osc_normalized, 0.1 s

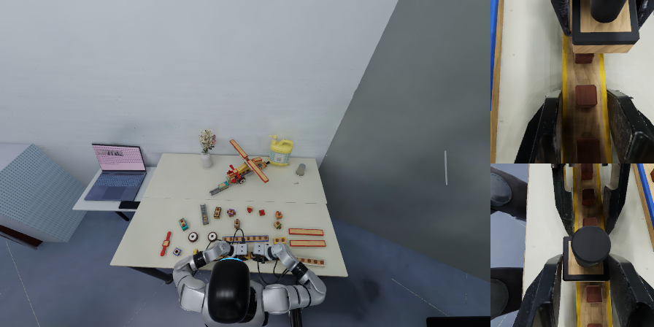R 193 -80 50, 2 69 -72, 100 -4 -2, 31. L 203 -37 11, -1 -71 -70, -100 3 -1, 31. Camera -57 -44 1066, 65 2 -76, 3 -100 -1

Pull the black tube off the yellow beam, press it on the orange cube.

[0.001, 0.003, -0.002, 0.000, 0.000, 0.000, 1.00, -0.001, 0.001, -0.006, 0.000, 0.000, 0.000, 1.00]
